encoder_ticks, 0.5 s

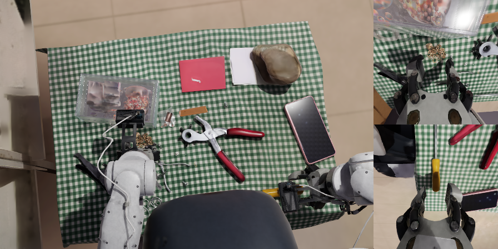R joints -60 6 20 -128 -63 -33 18, 175 -266 79, -1 43 -90, 100 1 -1, 49. L joints 94 -95 -69 -108 99 11 -76, 334 111 32, 36 -4 -93, -11 -99 0, 51. Camera 184 11 1301, 15 -2 -99, -14 -99 0
1362,2111,2279,594,1333,1673,2250,49,3123,969,1262,814,3170,2174,1183,51

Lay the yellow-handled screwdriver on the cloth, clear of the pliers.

1362,2111,2279,594,1333,1673,2250,51,3231,966,1243,729,3201,2215,1162,24
